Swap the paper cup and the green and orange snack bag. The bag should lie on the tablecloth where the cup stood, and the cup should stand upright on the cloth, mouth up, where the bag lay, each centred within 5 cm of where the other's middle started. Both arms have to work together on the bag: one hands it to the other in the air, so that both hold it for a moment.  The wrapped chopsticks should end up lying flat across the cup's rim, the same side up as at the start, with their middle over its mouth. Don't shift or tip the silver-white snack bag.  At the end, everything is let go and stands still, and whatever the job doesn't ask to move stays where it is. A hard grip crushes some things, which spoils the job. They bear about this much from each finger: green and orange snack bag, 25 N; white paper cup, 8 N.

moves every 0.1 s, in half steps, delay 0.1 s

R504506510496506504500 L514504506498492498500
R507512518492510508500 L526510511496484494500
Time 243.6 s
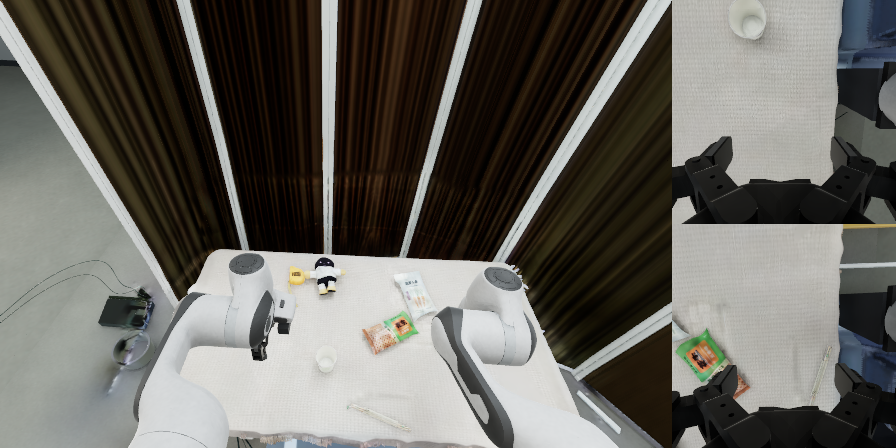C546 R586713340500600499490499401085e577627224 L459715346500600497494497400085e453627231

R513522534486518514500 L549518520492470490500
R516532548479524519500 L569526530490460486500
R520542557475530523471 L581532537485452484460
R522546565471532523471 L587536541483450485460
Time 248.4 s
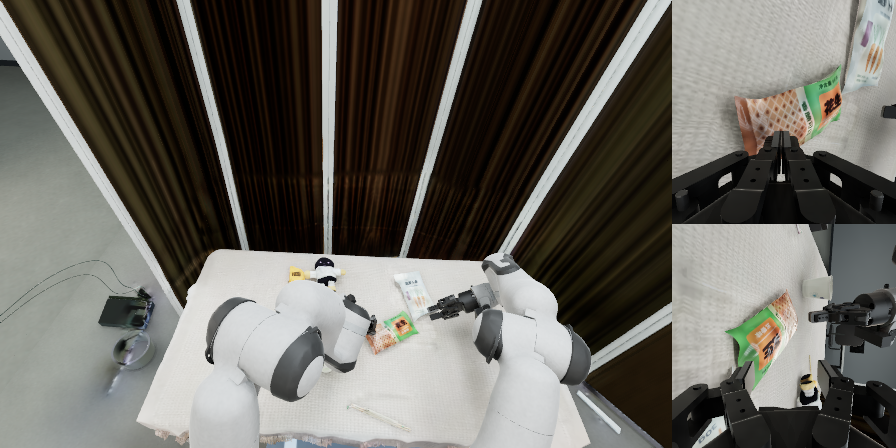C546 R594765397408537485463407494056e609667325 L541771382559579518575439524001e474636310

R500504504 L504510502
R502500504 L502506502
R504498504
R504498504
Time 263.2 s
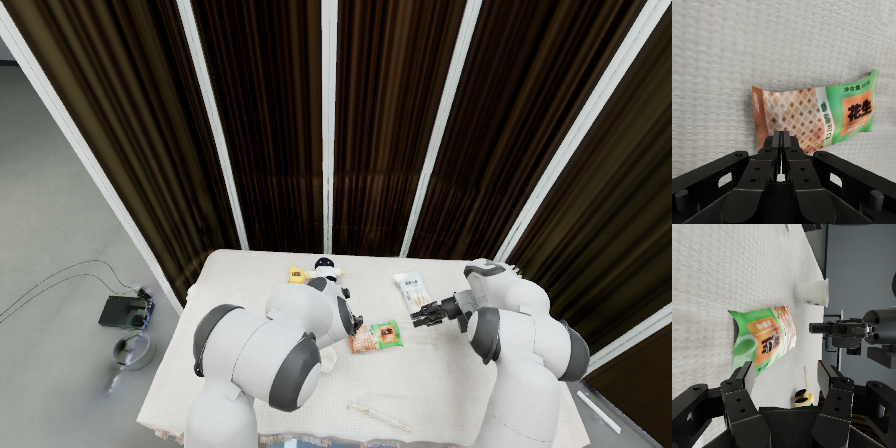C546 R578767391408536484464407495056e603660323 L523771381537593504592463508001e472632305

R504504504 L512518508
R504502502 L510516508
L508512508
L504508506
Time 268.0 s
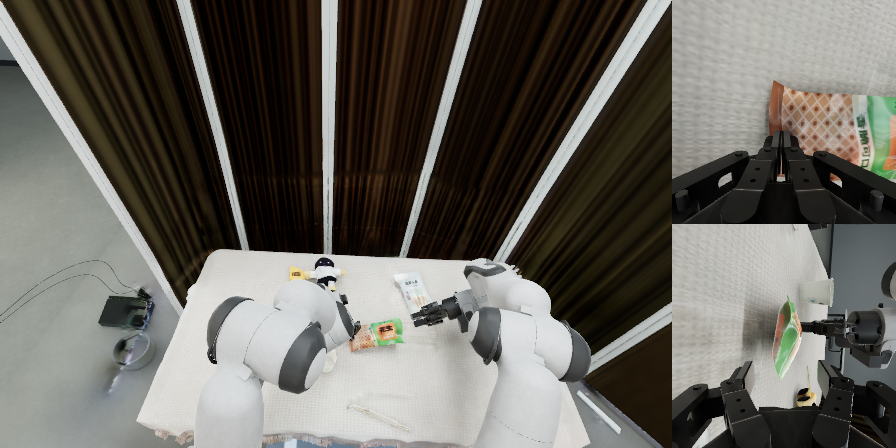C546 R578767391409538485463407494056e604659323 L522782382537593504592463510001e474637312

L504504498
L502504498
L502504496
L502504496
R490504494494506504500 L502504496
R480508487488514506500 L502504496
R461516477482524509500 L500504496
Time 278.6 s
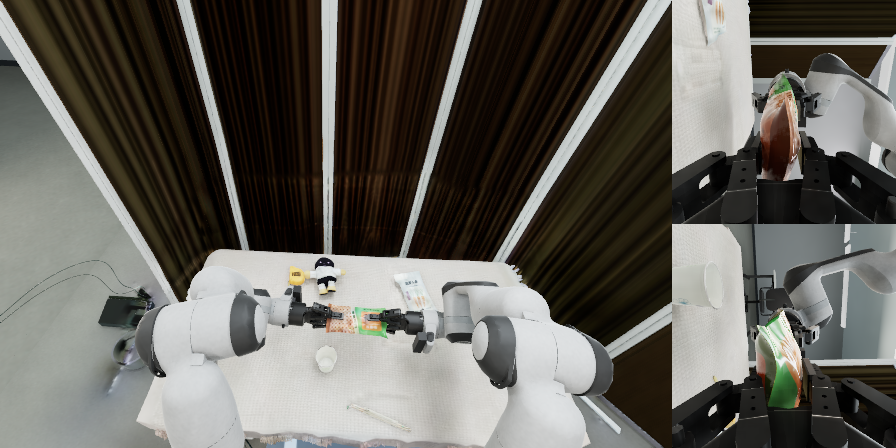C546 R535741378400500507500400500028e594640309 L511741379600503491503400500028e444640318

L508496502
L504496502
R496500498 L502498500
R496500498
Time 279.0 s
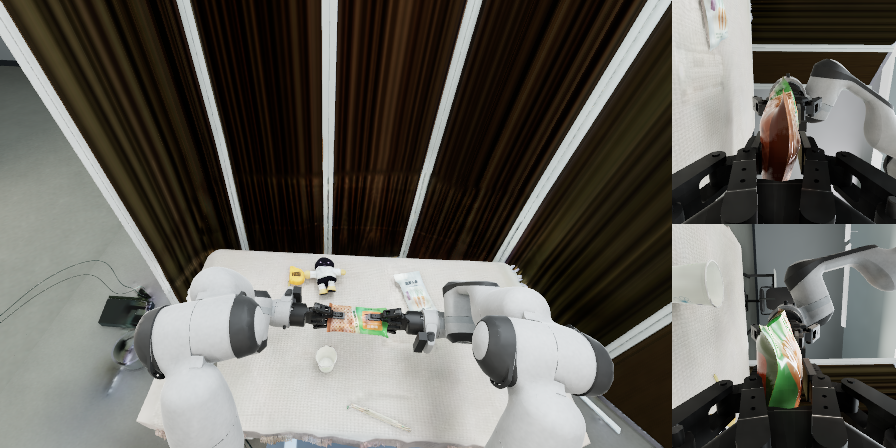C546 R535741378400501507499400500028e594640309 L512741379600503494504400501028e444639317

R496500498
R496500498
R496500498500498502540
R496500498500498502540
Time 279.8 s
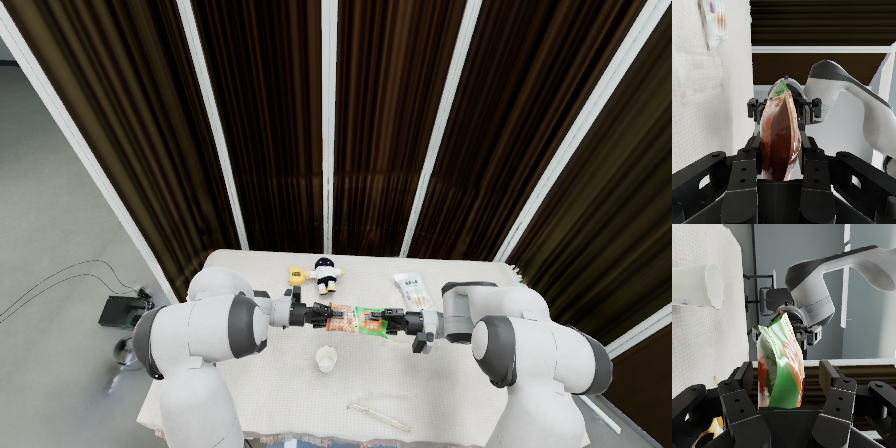C546 R534741377400500506500400500067e594640309 L511741379600503495503400500028e443639317

R504496502500500500518 L410498501
R508498502500500500509 L394498498
R502498498504498494500 L386500496500506504500
R496496494506496488500 L384502492500506504500
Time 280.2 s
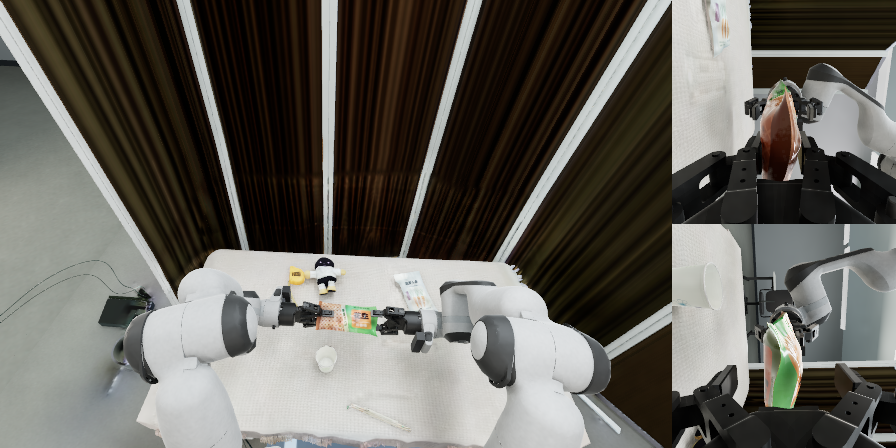C546 R533741378400500505500400500085e594640309 L499740380600503497503400499028e440639316

R483496485511490476500 L387504486498508506500
R469494479515484463500 L389506482498508506500
R459492473520480453500 L391508476498508506500
R453488470522478447500 L393510472498508506500
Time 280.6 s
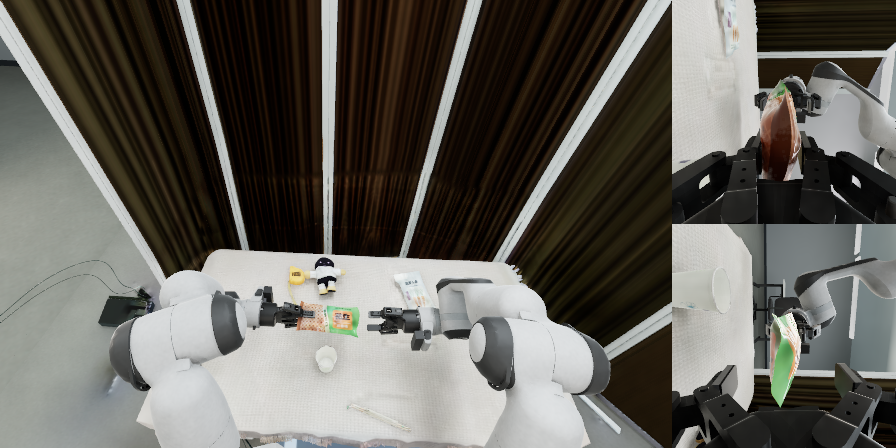C546 R530741376401510499490401495085e591637307 L485741379600505498505400499028e435639314

R453486466524478445500 L393512468498508506500
R455488461522480445500 L393514464498508504500
R459492459522482445500 L393514462498508504500
R465496457522482447500 L391516462498508504500
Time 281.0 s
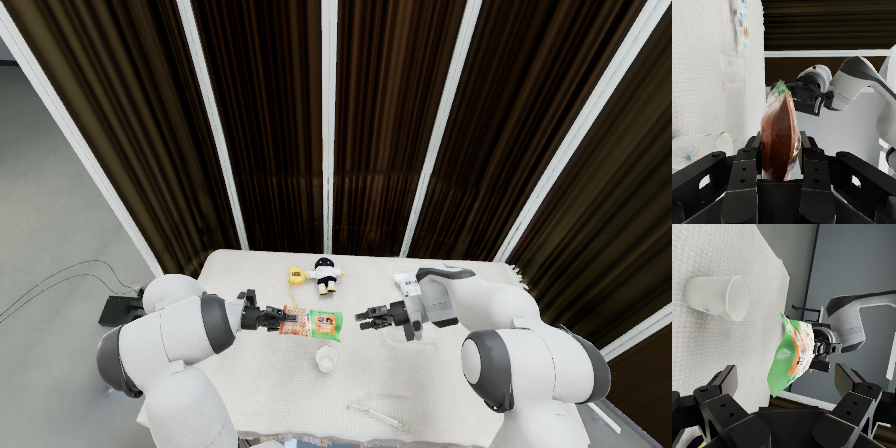C546 R522740374407534488469407480085e583631299 L471742375600508498508400499028e431639313

R466500455522482447500 L391518462498508504500
R469502457522484447500 L391520460498508504500
R471506459522484447500 L393522458496510504500
R471506459522484447500 L393524458496510504500
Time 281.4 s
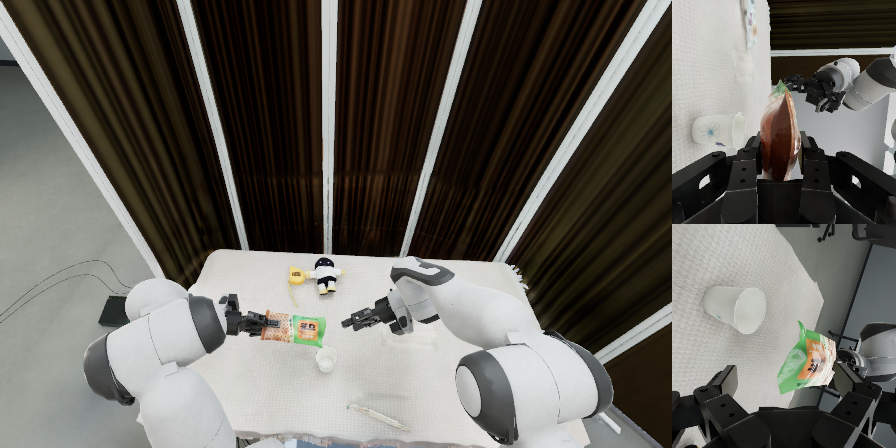C546 R514740369419556483451420465085e577627291 L457743370599511498511401498028e427639311

R473508461524484447500 L395526457496510504500
R473510463524484449500 L395526457496508504500
R477514463524484449500 L407524461496508502500
R479518465524484449500 L419522465496508502500
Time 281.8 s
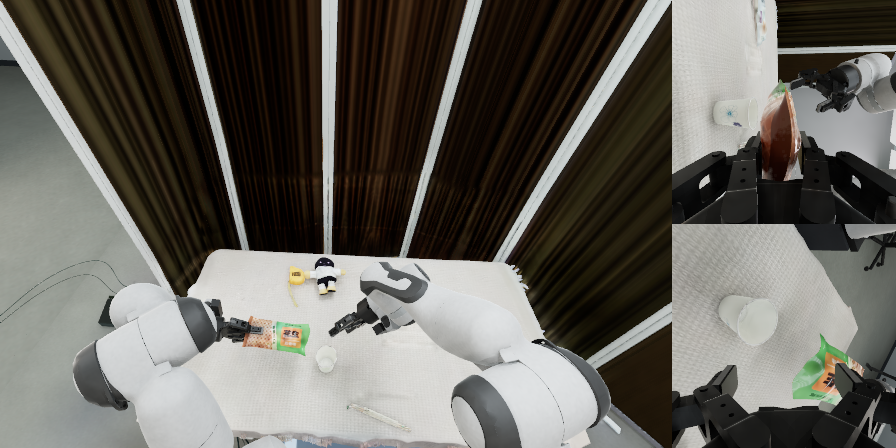C546 R507742365438576481439438451085e572625285 L445745366599514498514401498028e423641310

R481524469526484449500 L441518472496510500500
R483526473526484451500 L457516477496510500500
R485532474526484453500 L469514481496510500500
R487534478526484453500 L475512483496510500500
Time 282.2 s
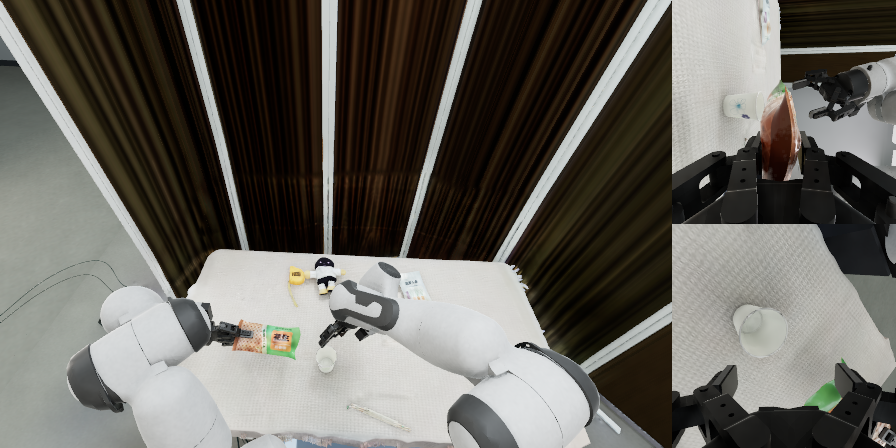C546 R502746361461591484433460437085e569624282 L440746364599514498514401498028e421642310

R491540482527482455500 L477510483496510500500
R492546488525482455500 L477510483494510500500
R494550492523484461500 L477510483494510500500
R494550498519488467500 L480510487496508500500
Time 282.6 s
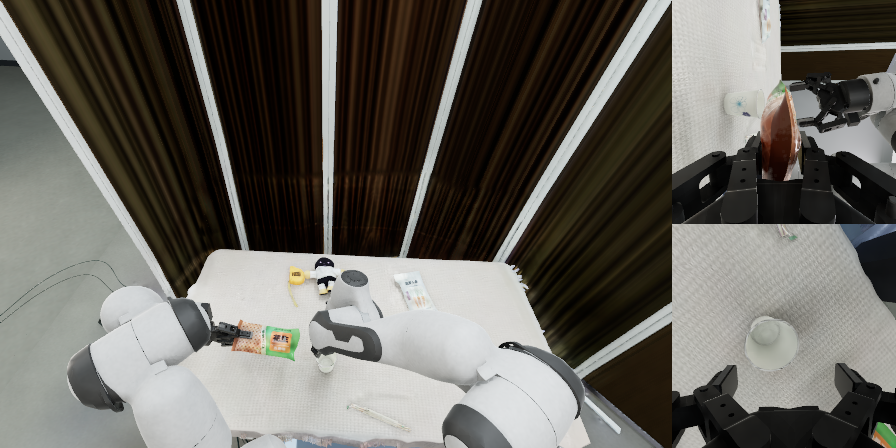C546 R500752358486599492435484426085e566625283 L439746363599514496514401498028e420643311

R492542502515492477500 L486508492
R494534506512496486500 L494506498
R496526510510498492500
R496522512508500494500 L504500500
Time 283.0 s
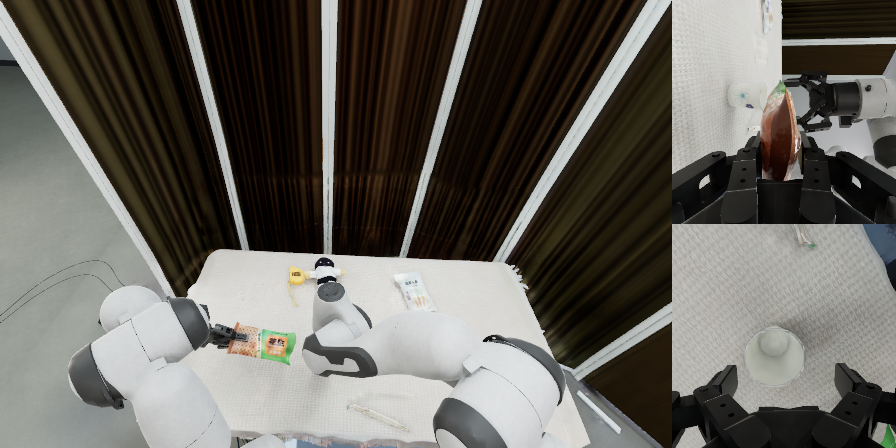C546 R500758357497600496438496422085e563626286 L437748362599514494514401499028e419644312

R496520512508500494500 L504498500
R494516510508500496500 L502496498
R494514508506500500500
R494516506 L498496498
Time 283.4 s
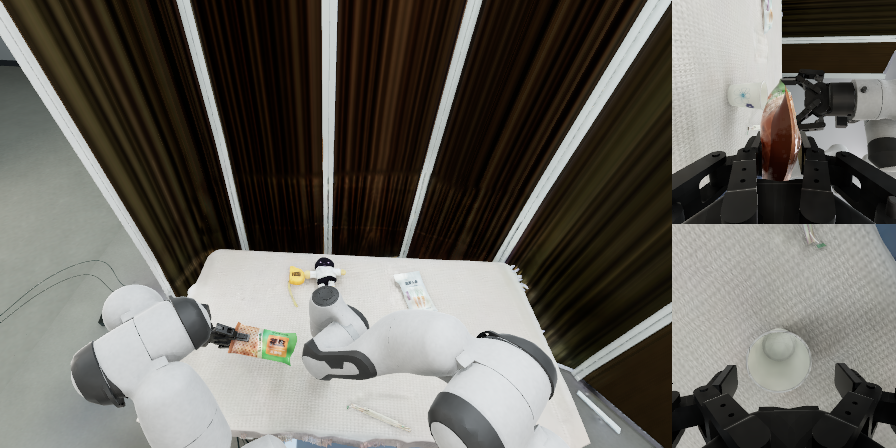C546 R500760357501600498439499421085e562627288 L437748362599514493514401499028e420645313

R496512508
R496508508
R496504506 L502496500
R496500506 L502496500
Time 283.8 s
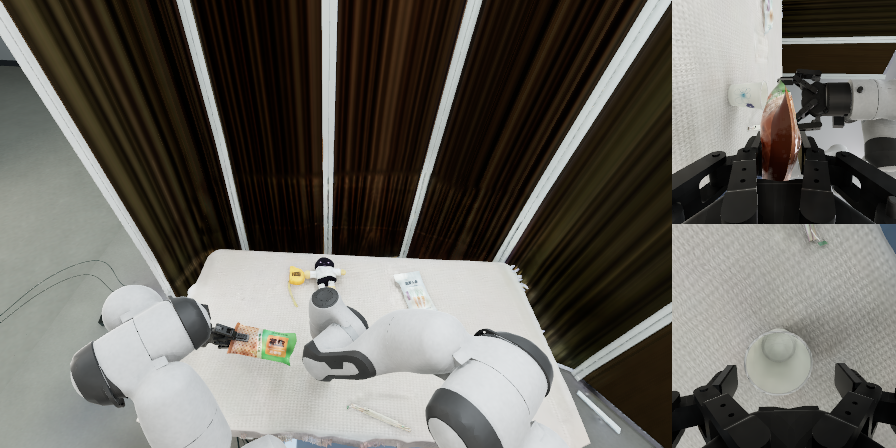C546 R500762357501600498439499421085e562628289 L437748362599514493514401499028e420645313

R496500506 L502496500
R496500504 L502496500
hold
hold
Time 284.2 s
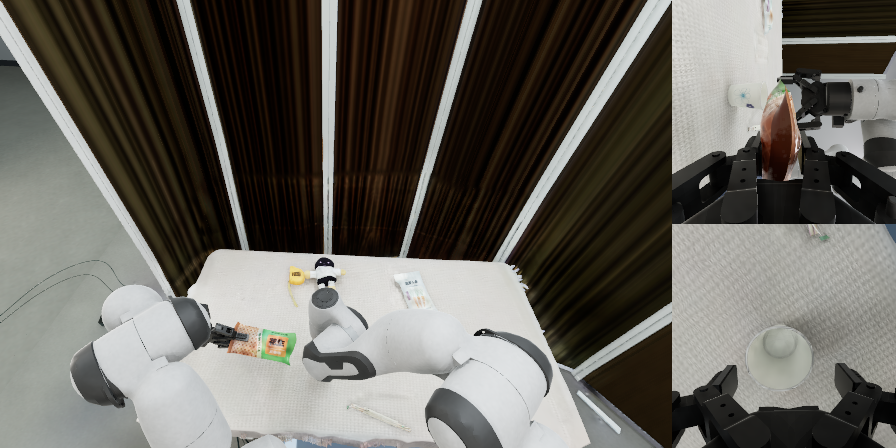C546 R499762358500600500438500421085e562628289 L437747362599514493514401499028e420644312

hold
R504502498 L504500498
R504502498 L504502498
R504500498 L504502498
hold
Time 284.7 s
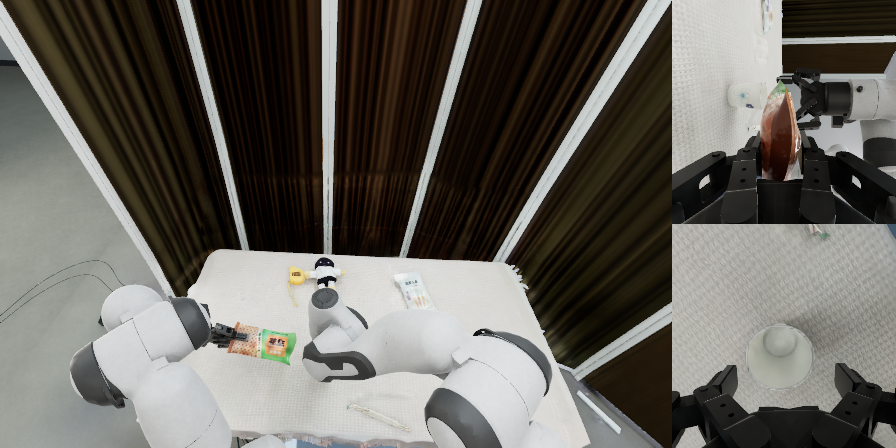C546 R499762358500600500438500422085e562628289 L437747362599514493514401499028e420644312

hold
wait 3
R504506502
R506516504
R508530504
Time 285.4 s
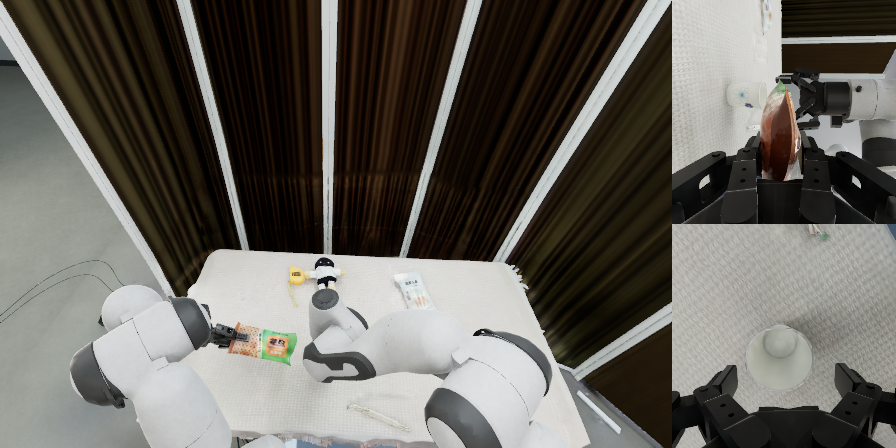C546 R499762358500600500438500422085e562628290 L437747362599514493514401499028e420644312

R506542506
R504552504
R500558504
R496560502
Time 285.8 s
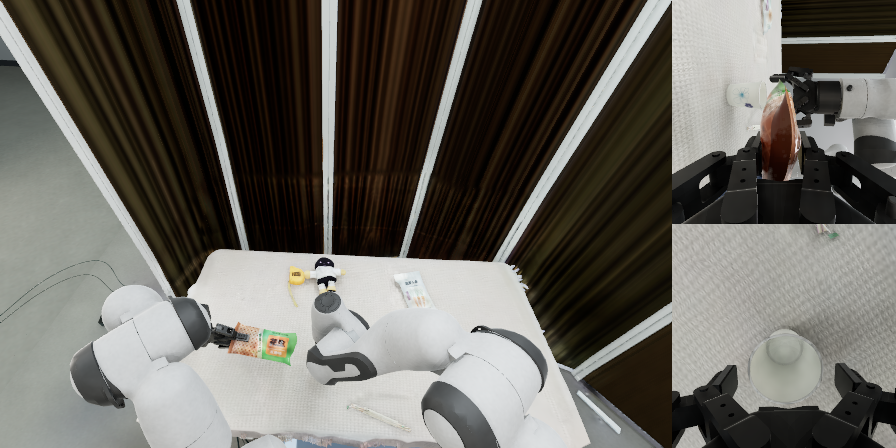C546 R501768359500600500438500421085e561630292 L437747362599514493514401499028e420644312

R494560502
R494554502
R494548504
R494536506
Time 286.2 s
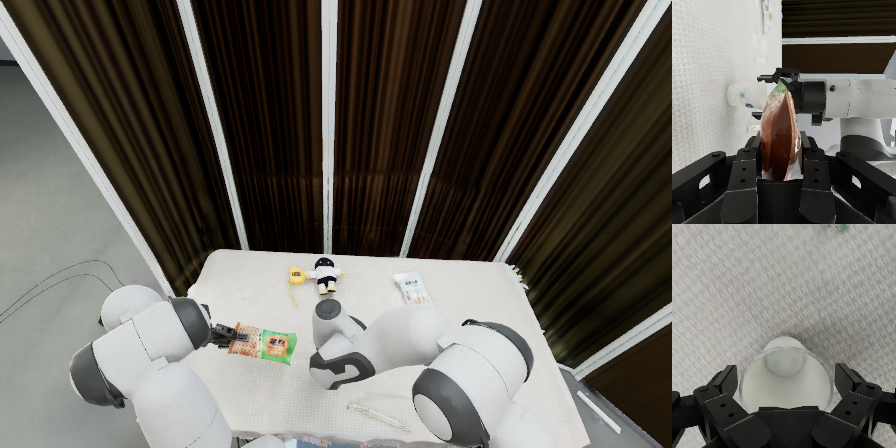C546 R501776358500600500438500421085e559633297 L437747362599514493514401499028e420644312

R492526508
R492514508500502500480
R490508510500502500480
R490504510500502500484
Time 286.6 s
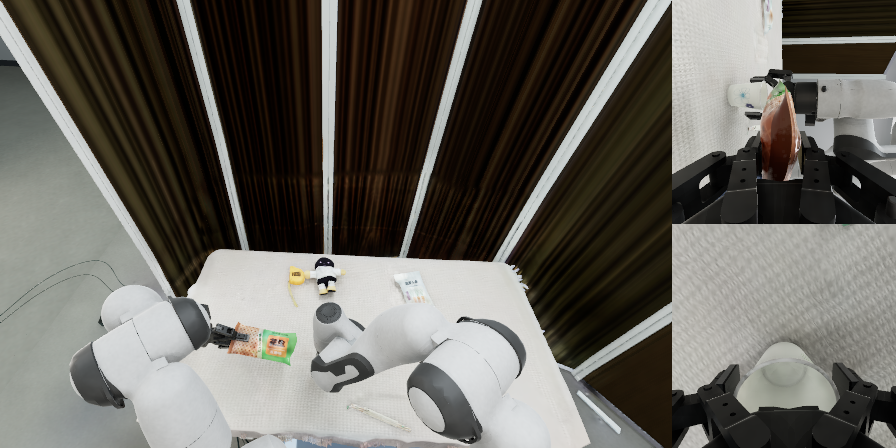C546 R502779358500600500438500421071e558634299 L437747362599514493514401499028e420644312

R492502510500502500493
R492504510
R492504510
R492504508
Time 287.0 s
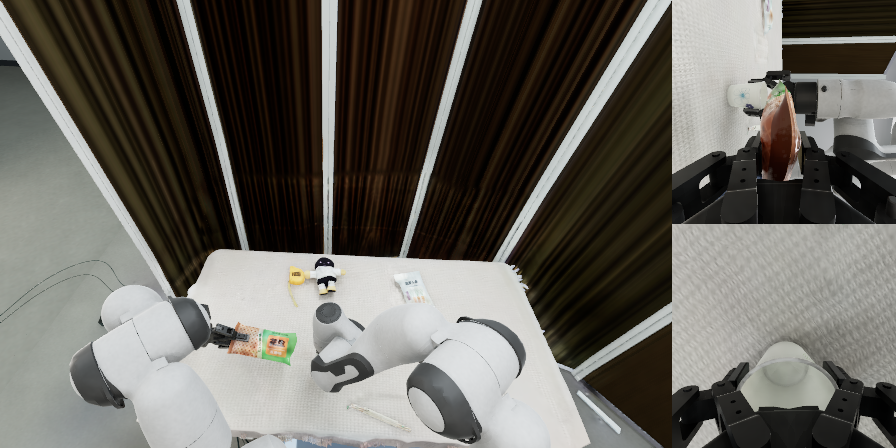C546 R501778358500600500438500422065e558634299 L437747362599514493514401499028e420644312

R494504506
R498504502
R500506500
R502506498
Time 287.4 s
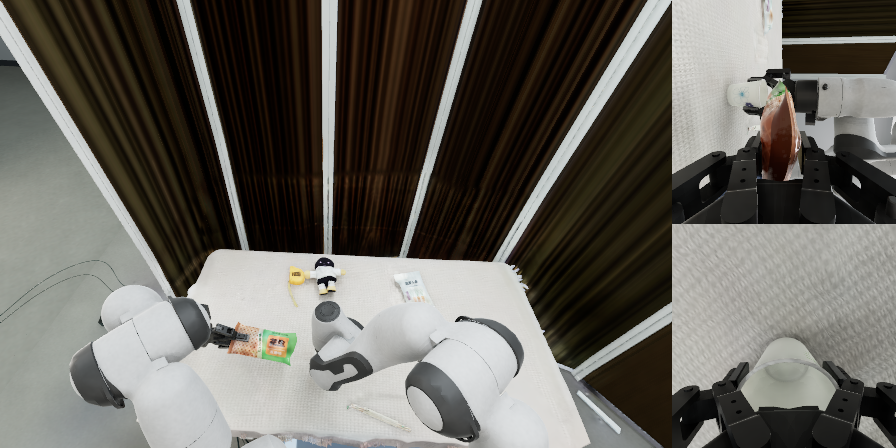C546 R500778359499600501437500422065e558635300 L437747362599514493514401499028e420644312

R502506496
R502506496
R504502496
R504500496
R506490496
R506478498
R516458501498498498500
R526440507
R547424516498494498500
R563414522498490500500
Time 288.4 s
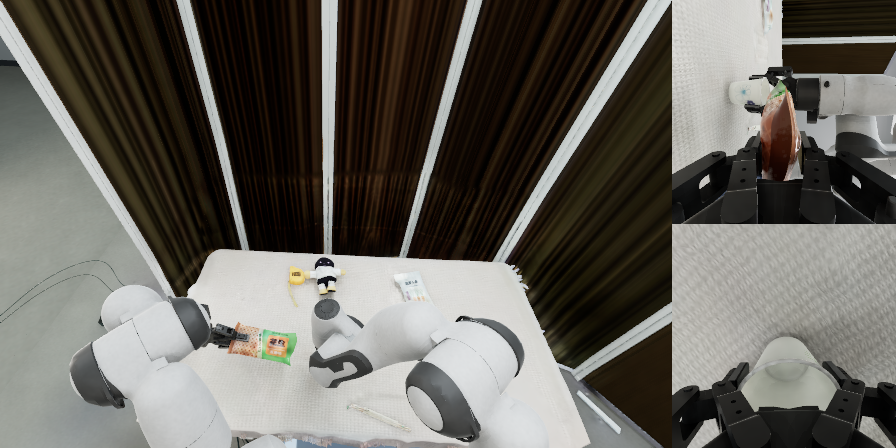C546 R502776362500600501437501422065e559634299 L437747362599514493514401499028e420644312

R579418525498486500500 L508500500
R587428525498484500500 L516500499
R593442523498484500500 L538500499
R593454519498484502500 L556500498
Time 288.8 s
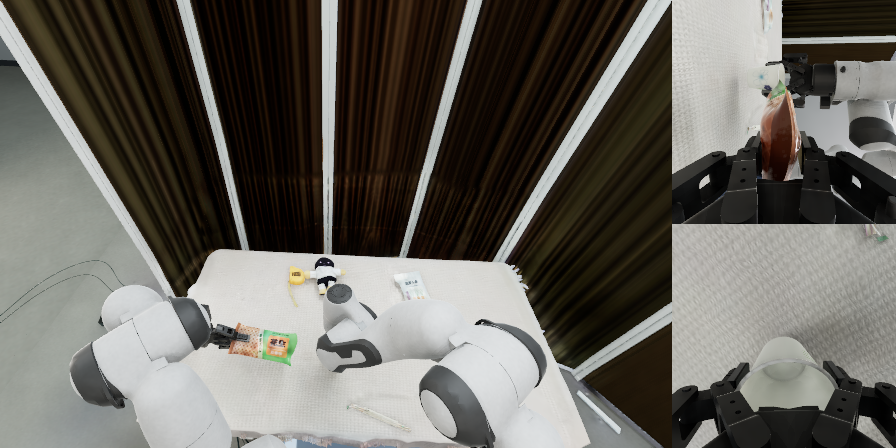C546 R512768369501600501442501419065e564631296 L439748362599514494514401499028e421643312

R595462517498484502500 L576500497500500502500
R597468517496484502500 L590500497500500504500
R597472517496482500500 L596498495
R597474519498482500500 L598498495500500506500
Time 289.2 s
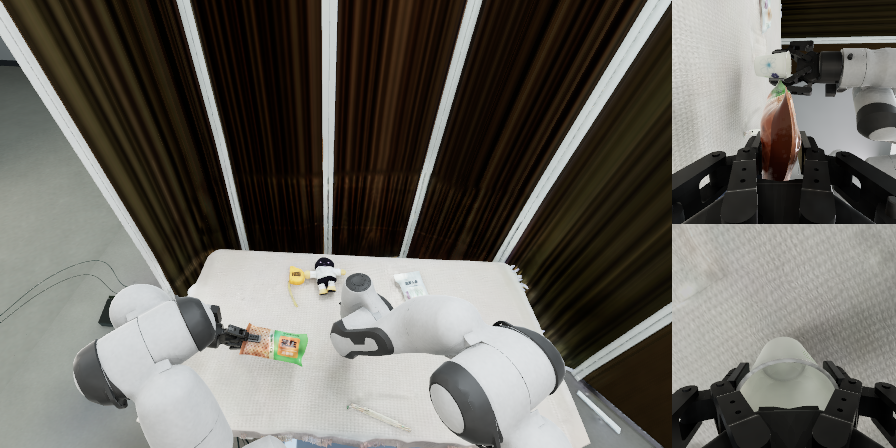C546 R525766376501600501447501415065e568630295 L450748362599514494514401499028e424641311

R593476521498482502500 L596498493500500506500
R591478523498484502500 L594498493500498506500
R589482525498484502500 L592498493500498506500
R585486527498484502500 L592498493500498506500
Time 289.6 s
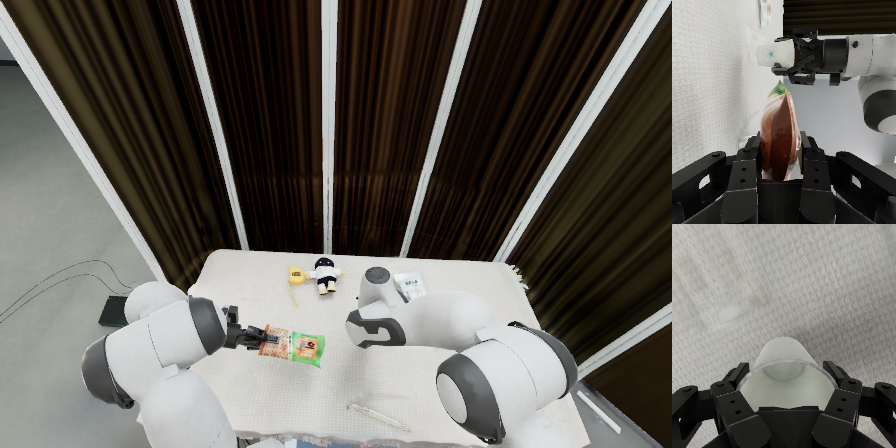C546 R539766381501600501454501411065e572630296 L464748361598516494516401499028e430637309

R581496529498484504500 L592498493
R575504530496484504500 L588498493
R553506522496486504500 L566496496500500504500
R541512521496490504500 L556498496
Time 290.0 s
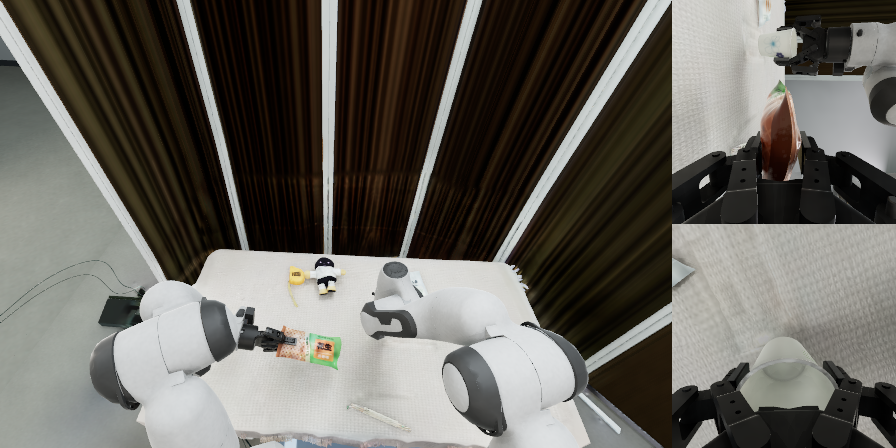C546 R552766386502600501459501409065e575631298 L477749360598518493518402499028e436634308

R531516517498490504500 L546498500
R527516515498492504500 L544498501500498504500
R525514515500492504500 L540498503
R516506511500494504500 L530498501
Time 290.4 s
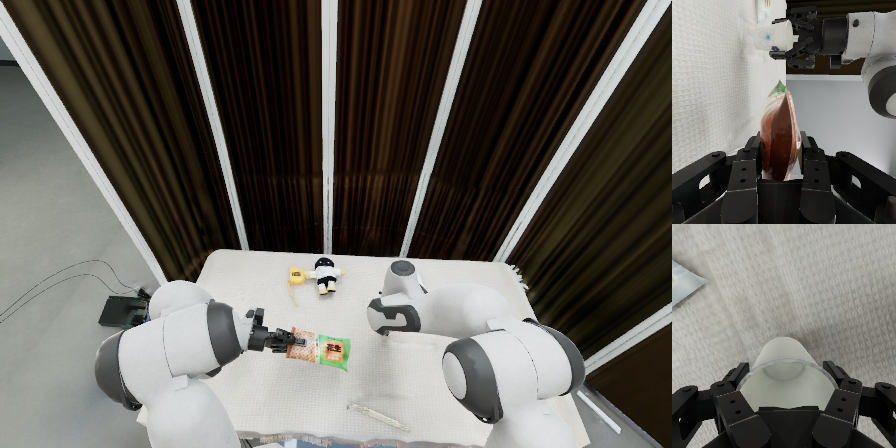C546 R556770388502600499461500408065e576632301 L483749359598519494519402499028e438633307

R514504512502494504500 L526496503
R510502510502494504500 L522496503
R510504510504494504500 L522496505
R512506510504494504500 L524498505
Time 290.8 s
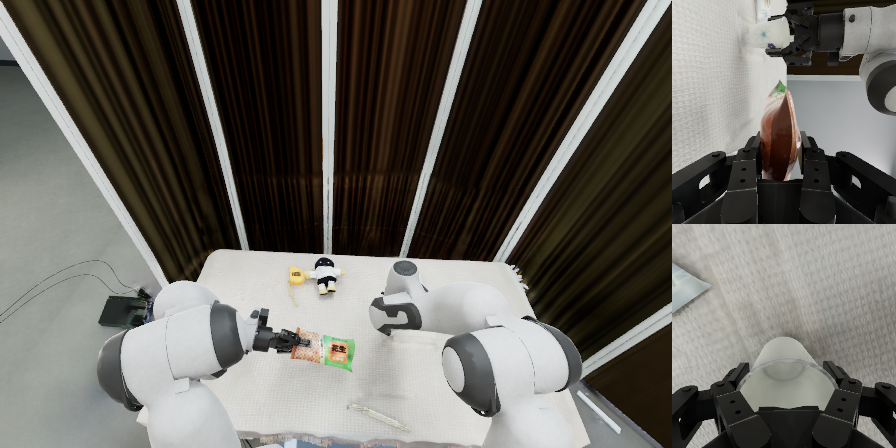C546 R558772389501600498462499408065e577634303 L486749359598520494519402499028e440632306

R512506510502494504500 L526498505
R514506510502496504500 L526498503500500502500
R510502510502496504500 L522498503
R506498510504496502500 L514498504
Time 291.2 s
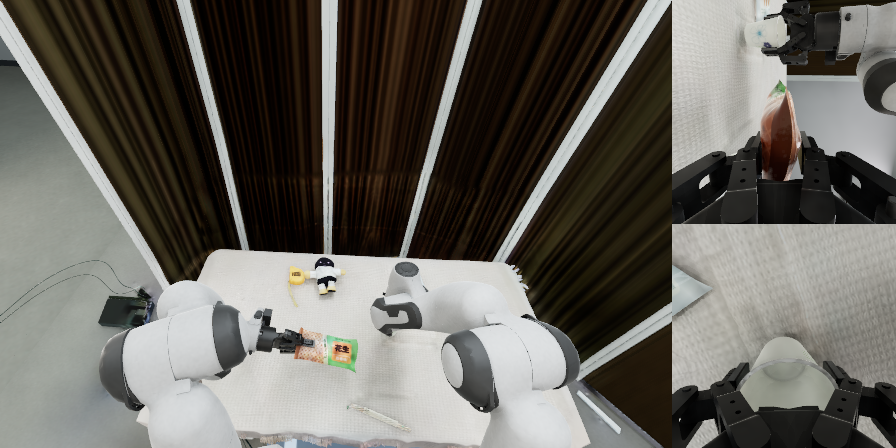C546 R560774390501600498462499408065e577635305 L489749359598520494520402499028e441632306

R504494508504494502500 L510496506
R502490506504494502500 L506496506
R502488504504496502500 L506496506
R502488504504496502500 L506496506
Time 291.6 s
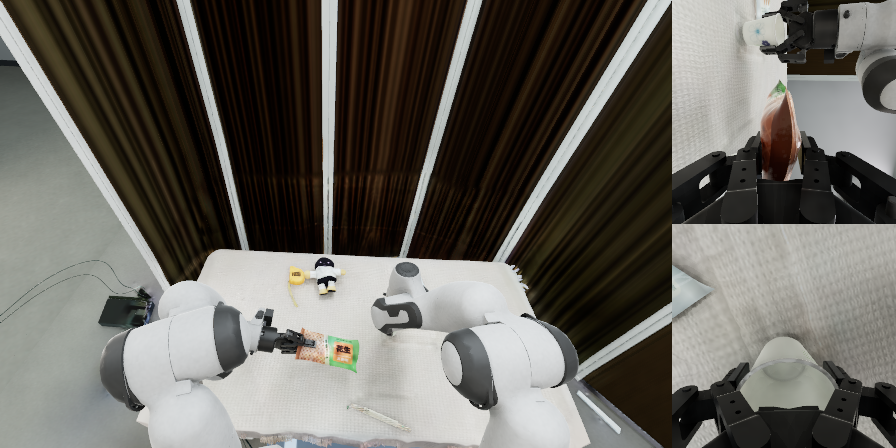C546 R560775390501600499462499407065e577635305 L489749359598520494520402499028e441631305

R502490502 L506498506
R502490500 L504498504
R502490498
R500492496
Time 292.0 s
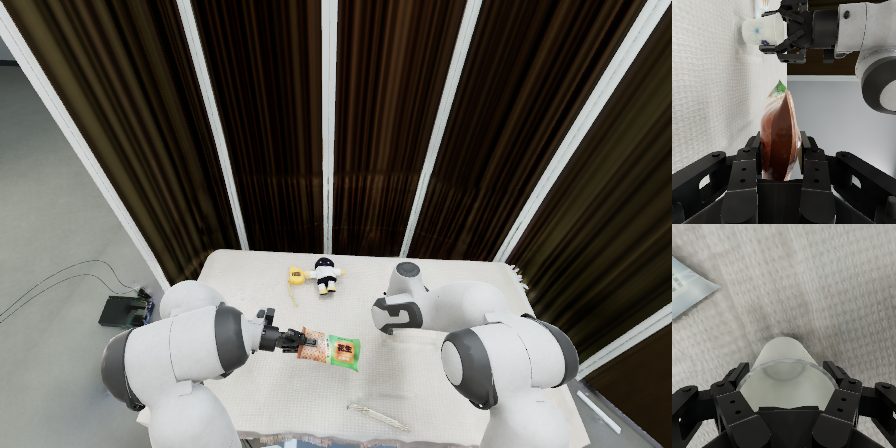C546 R560775391501600500464500407065e578635305 L490748359598520494520402498028e442631305

R498492494
R498494494
R498496492
R500498492
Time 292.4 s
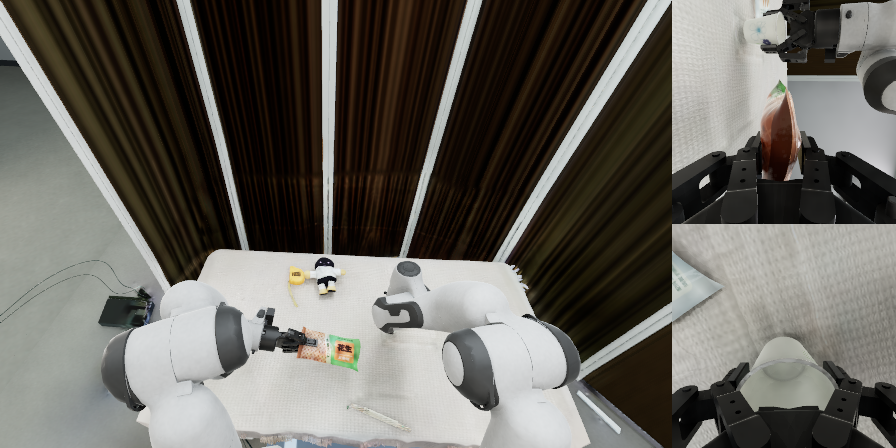C546 R560774392501600501464501407065e578635305 L490749359598520494520402498028e442631305

R500500492
R500500492
R500500494
hold
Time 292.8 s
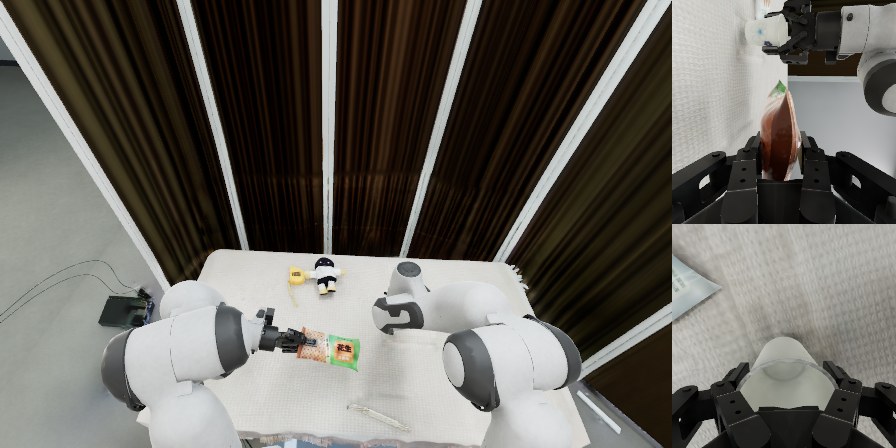C546 R560774391501600500464500407065e578635304 L490749359598521494521402499028e442631305

hold
hold
hold
R500506502 L502516500500500506500
R500512502 L506534500500500512500
